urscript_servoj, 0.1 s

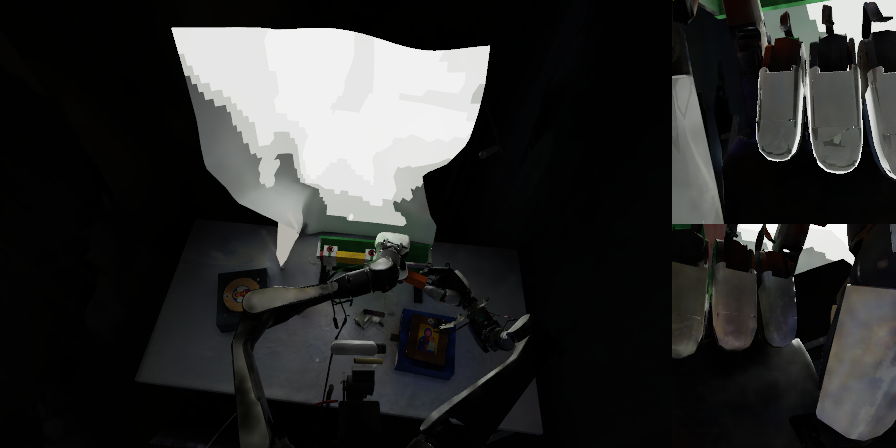R joints -75 -59 75 14 78 55, 413 -225 236, 15 63 76, -96 -9 26, 32, tips 44 98 69, 47 40 77, 26 76 7, 41 75 -8, 54 72 -21. L joints -5 -106 77 56 63 -17, 452 -161 232, -14 -71 -69, 99 -7 -13, 20, tips 48 -92 64, 45 -45 69, 25 -71 7, 30 -78 -18, 50 -69 -22. Camera -93 22 1288, 56 0 -83, -2 -100 -2
servoj([-1.3129, -1.0305, 1.3153, 0.2402, 1.3583, 0.9610]) # right
rq_move(170) # right
set_thumb([0.044, 0.098, 0.069]) # right
set_index([0.047, 0.040, 0.077]) # right
set_middle([0.026, 0.076, 0.007]) # right
set_ring([0.041, 0.075, -0.008]) # right
set_little([0.054, 0.072, -0.021]) # right
servoj([-0.0804, -1.8498, 1.3479, 0.9751, 1.1026, -0.2897]) # left
rq_move(200) # left
set_thumb([0.048, -0.092, 0.064]) # left
set_index([0.045, -0.045, 0.069]) # left
set_middle([0.025, -0.071, 0.007]) # left
set_ring([0.030, -0.078, -0.018]) # left
set_little([0.050, -0.069, -0.022]) # left

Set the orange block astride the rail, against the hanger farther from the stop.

servoj([-1.3133, -1.0357, 1.3035, 0.1891, 1.4849, 0.9587]) # right
rq_move(168) # right
servoj([-0.0833, -1.8391, 1.3461, 1.0092, 1.0953, -0.3136]) # left
rq_move(255) # left
set_thumb([0.048, -0.092, 0.065]) # left
